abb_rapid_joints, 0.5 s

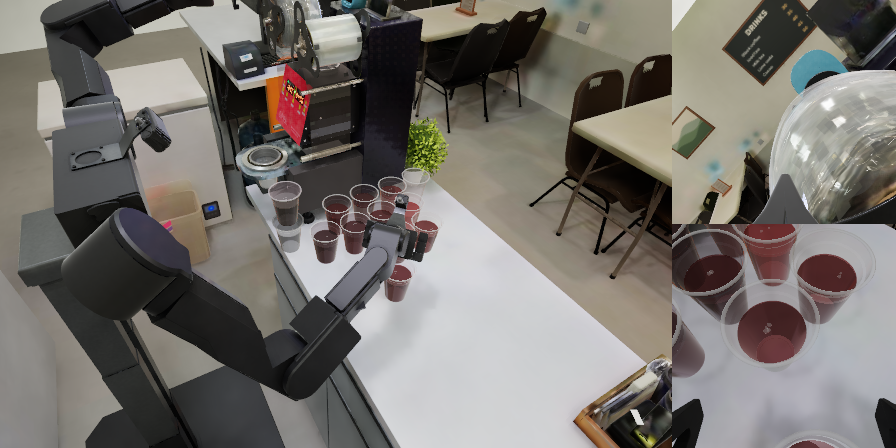R joints -33 11 17 -83 -29 23 66, 562 -92 145, 56 48 -68, 65 -76 1, 99. L joints -4 -106 21 92 61 -12 -9, 481 471 622, 98 -17 3, -10 -68 -73, 0. Camera 69 -706 882, 35 66 -66, 89 -46 0
T_ROB_R: MoveAbsJ [-33.3,11.4,17.4,-82.5,-29.3,23.2,65.8], vmax, fine, tool0;
T_ROB_R: g_MoveTo 98.7;
T_ROB_L: MoveAbsJ [-3.6,-105.5,21.0,91.6,61.0,-11.8,-8.8], vmax, fine, tool0;
T_ROB_L: g_MoveTo 0.0;

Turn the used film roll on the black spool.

T_ROB_R: MoveAbsJ [-36.0,7.8,19.5,-78.3,-27.1,22.5,64.0], vmax, fine, tool0;
T_ROB_R: g_MoveTo 100.0;
T_ROB_L: MoveAbsJ [-3.8,-101.2,18.4,87.9,57.3,-14.8,-5.7], vmax, fine, tool0;
